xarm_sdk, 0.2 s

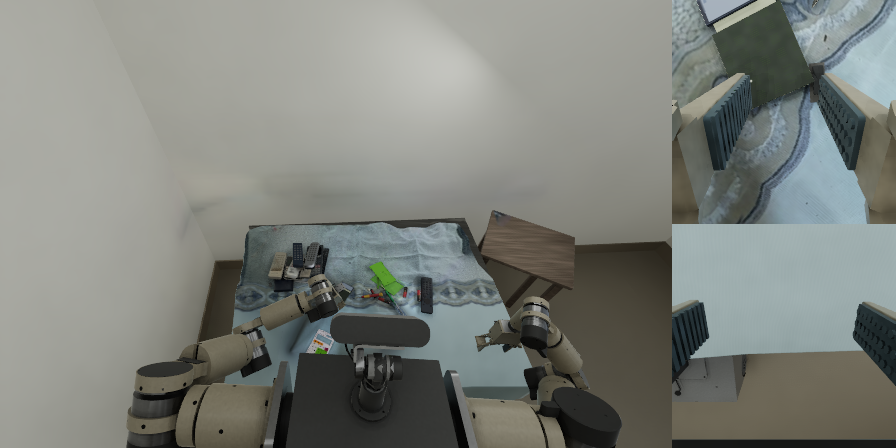R 290 -447 118, 0 -1 -100, 2 -100 1, 76. L 485 72 42, 31 -21 -93, -78 -61 -13, 38. Camera -123 67 1183, 66 2 -75, 5 -100 2
right.set_servo_cartesian([290.4, -446.7, 117.5, 179.7, -0.3, 0.9])
right.set_gripper_position(850)
left.set_servo_cartesian([484.9, 72.0, 42.1, -172.2, -20.7, -55.1])
left.set_gripper_position(429)

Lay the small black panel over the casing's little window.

left.set_servo_cartesian([497.4, 69.0, 43.9, -174.1, -23.6, -46.4])
left.set_gripper_position(435)
